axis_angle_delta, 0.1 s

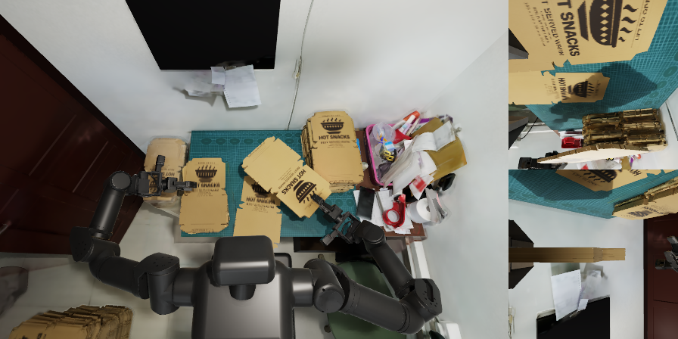R 321 -291 206, 69 72 3, -1 -3 100, 13. L 385 253 183, 8 -85 -52, -6 -53 85, 60. Camera 65 -36 1237, 36 1 -93, 0 -100 -1

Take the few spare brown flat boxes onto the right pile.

right position: 0.6 -2.2 0.3; rotation: 0.00 -0.01 -1.00 9.0; gripper: 0.0
left position: 2.6 1.5 -0.2; rotation: 0.96 -0.24 0.17 8.5; gripper: 6.5
